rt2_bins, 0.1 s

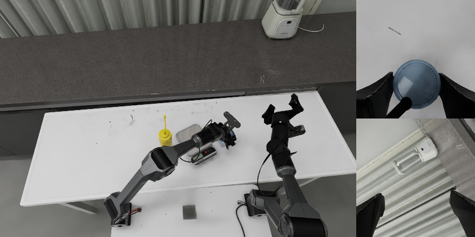R 324 -398 327, 91 -42 -5, 17 47 -87, 98. L 323 -226 67, 32 -49 -81, -84 -54 0, 62. Camera -131 46 1018, 51 -2 -86, -6 -100 -1

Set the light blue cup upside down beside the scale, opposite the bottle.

0 128 128 128 128 128 128 0 128 128 128 128 128 128 123
